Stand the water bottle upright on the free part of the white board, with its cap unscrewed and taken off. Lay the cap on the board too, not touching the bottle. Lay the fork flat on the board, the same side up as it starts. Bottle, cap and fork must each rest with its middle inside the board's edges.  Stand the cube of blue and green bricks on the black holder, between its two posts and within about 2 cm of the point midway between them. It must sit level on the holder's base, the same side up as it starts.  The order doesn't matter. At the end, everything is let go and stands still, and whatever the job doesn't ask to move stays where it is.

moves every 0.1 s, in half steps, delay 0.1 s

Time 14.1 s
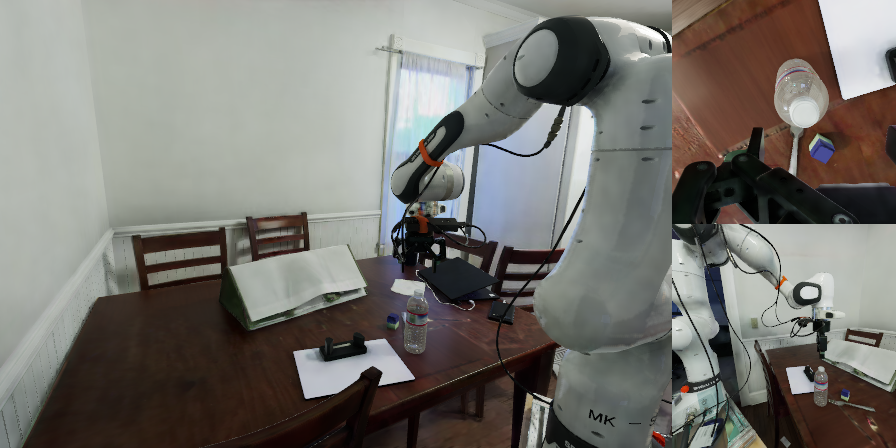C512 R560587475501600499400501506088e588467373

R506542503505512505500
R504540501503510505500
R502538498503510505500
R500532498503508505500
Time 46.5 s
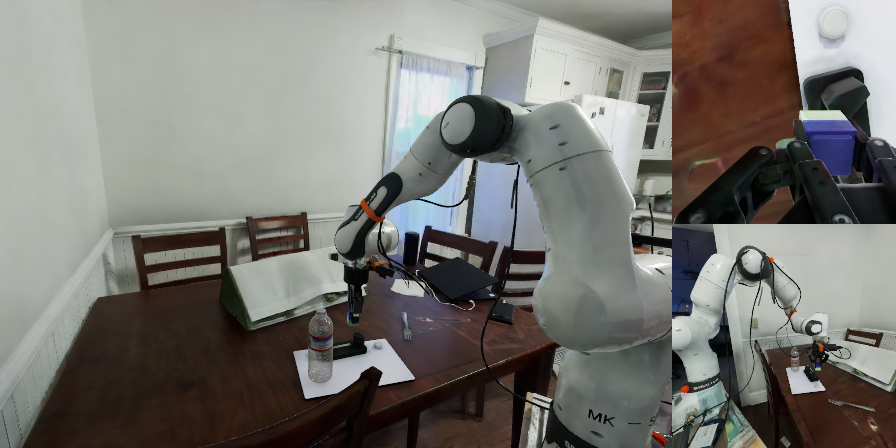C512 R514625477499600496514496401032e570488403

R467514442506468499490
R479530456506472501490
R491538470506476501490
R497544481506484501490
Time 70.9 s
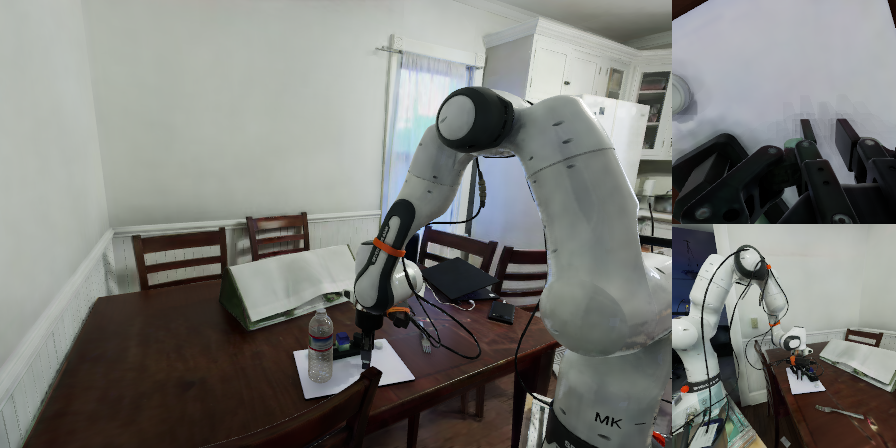C512 R524643450498600500479500402027e567485398

R563454547496558499500
R573456551496558499500
R576462553496558499500
R555470534496542499500
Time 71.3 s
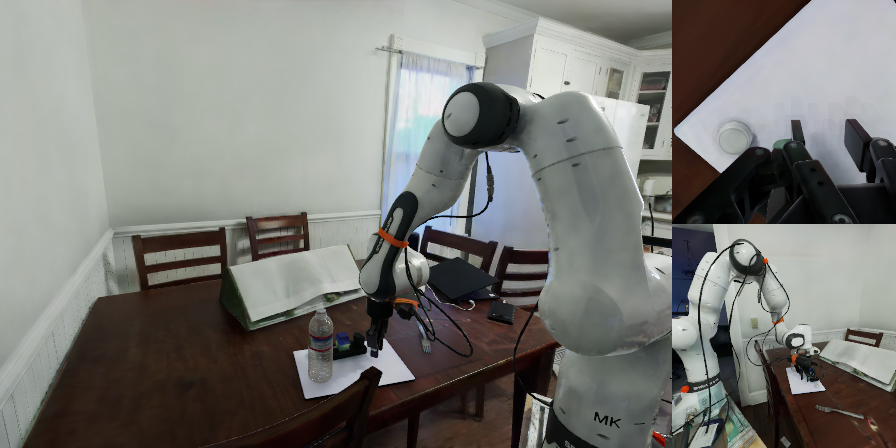C512 R532638459499600502453501412036e570483397

R551474533496542501500
R553476535494546501500
R540480525494538501500
R549480533494540501500
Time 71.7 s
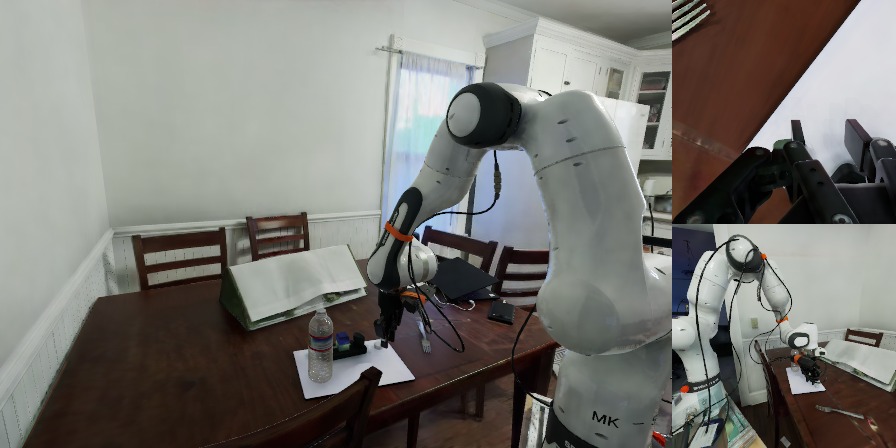C512 R541636466499600502436501423036e572483398

R555482538496546501500
R542484527495536503500
R547486534493540503500
R552490539493546503500
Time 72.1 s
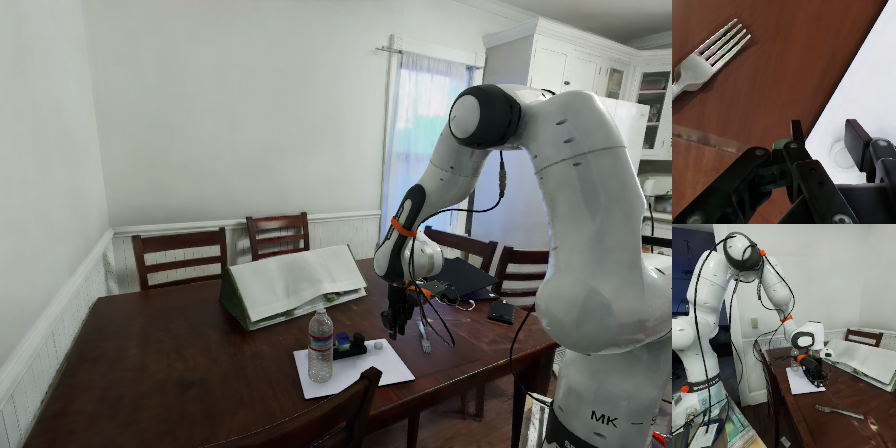C512 R548634473500600503424502435036e574483399

R540492529493538503500
R546498538493540503500
R550502543493544503500
R537504533493536503500
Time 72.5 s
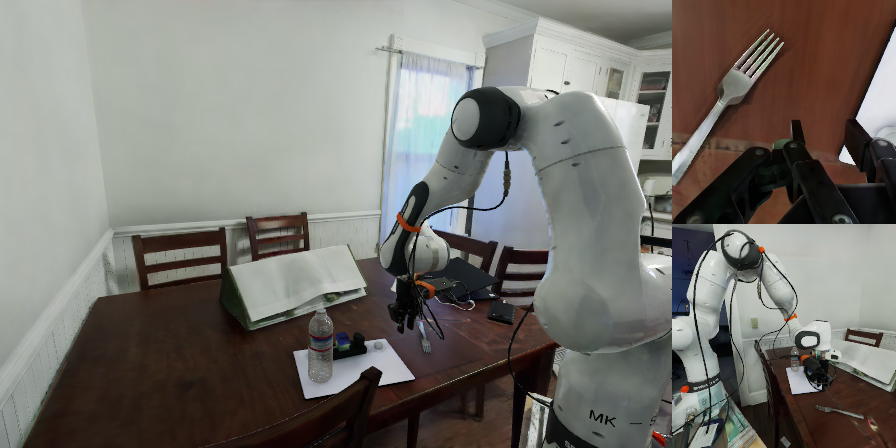C512 R556632479500600503413501451036e576483400

R544506540493540503500
R549508545495546503500
R537506535495538503500
R540510537495540503500
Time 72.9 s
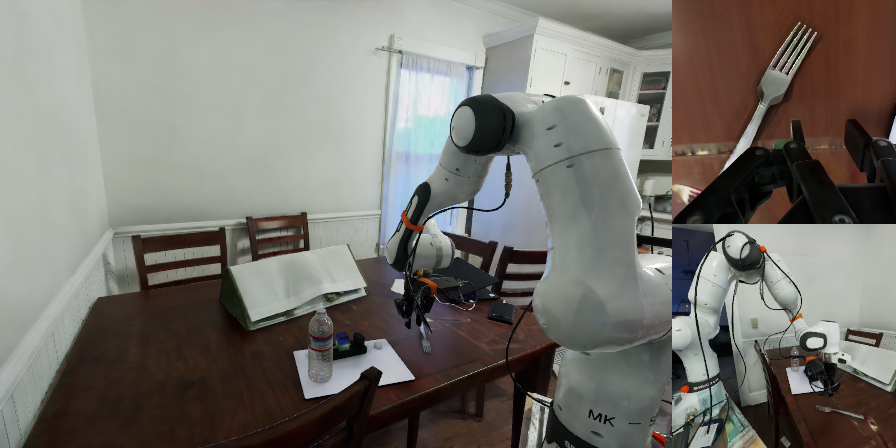C512 R565633487500600504405501470036e578485403

R542512539493546503500
R530510529493538505500
R530516529493540505500
R528520527495542505500
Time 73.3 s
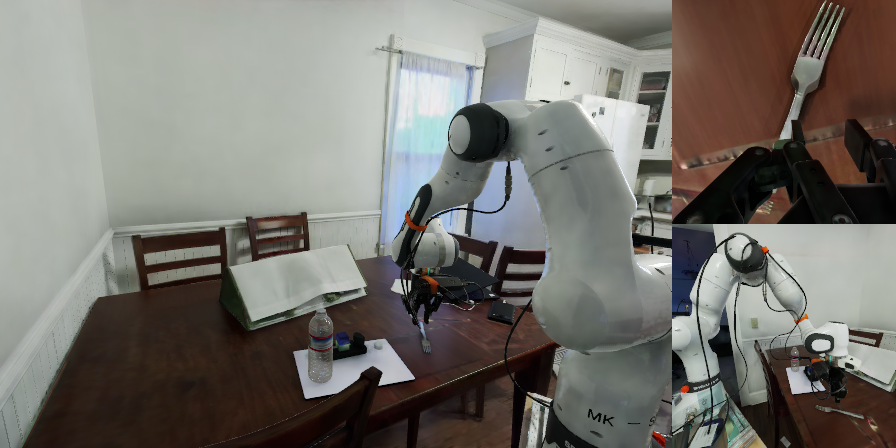C512 R570633492501600503401501485036e578488406

R521518522495536505500
R514526514495532505500
R507528509493528505500
R503530505493526505500
